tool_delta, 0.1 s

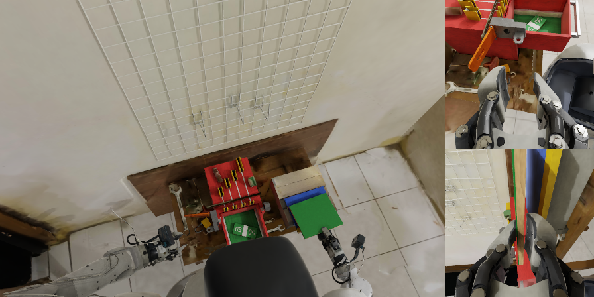R 397 1357 247, -35 11 93, 2 99 -11, 10. L -155 1261 189, 82 42 38, 42 0 -91, 33. Camera 1481, -1 91 41, 100 1 0

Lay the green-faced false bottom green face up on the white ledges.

R489473497496486496490 L500500500500500500499
